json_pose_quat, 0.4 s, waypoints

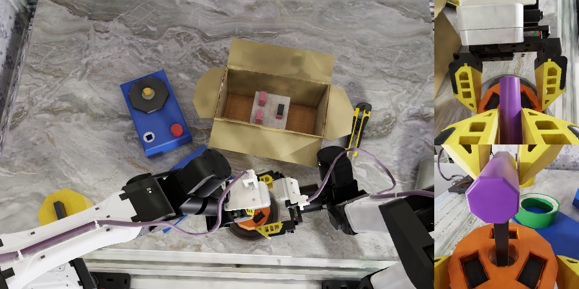R 172 -62 80, -18 97 -18, 98 18 -2, 78. L 167 -40 149, 11 -70 -71, -99 -16 0, 15. Camera -3 -5 935, 35 3 -94, 4 -100 -2
{"right": {"position": [0.172, -0.062, 0.080], "rotation": [0.496, -0.497, -0.585, -0.406], "gripper": 0.078}, "left": {"position": [0.167, -0.040, 0.149], "rotation": [0.247, 0.703, -0.599, 0.291], "gripper": 0.015}}

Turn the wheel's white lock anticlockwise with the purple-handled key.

{"right": {"position": [0.175, -0.062, 0.078], "rotation": [0.488, -0.501, -0.586, -0.409], "gripper": 0.037}, "left": {"position": [0.171, -0.043, 0.155], "rotation": [0.248, 0.705, -0.596, 0.293], "gripper": 0.000}}
